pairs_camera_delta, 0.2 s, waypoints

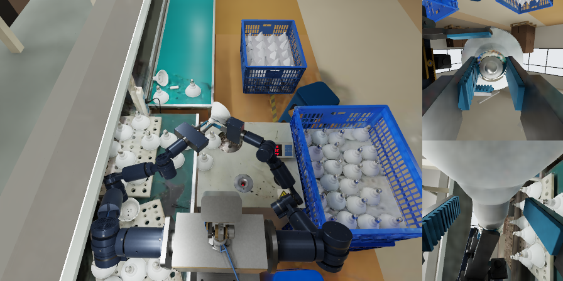R 16 -98 1239, -86 -42 30, 7 48 88, 60. L -16 -83 1230, 65 -54 53, -75 -56 35, 25. Camera 1407, 0 -52 -85

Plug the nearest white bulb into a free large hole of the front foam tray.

R: position x=-8 y=-3 z=+2 rotation rx=+0.7 ry=+0.3 rz=-0.1 grip=-1 | L: position x=+1 y=+0 z=+0 rotation rx=-0.2 ry=-0.1 rz=-0.1 grip=-25
